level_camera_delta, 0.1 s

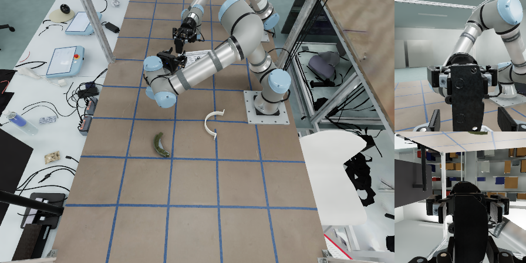R -67 695 913, -31 0 -95, 95 0 -31, 40. L -73 727 891, 31 0 95, 95 1 -31, 70. Camera 1007, 3 87 48, 100 -4 0

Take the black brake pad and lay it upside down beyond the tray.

R511471532505509488460 L488475461484499496499
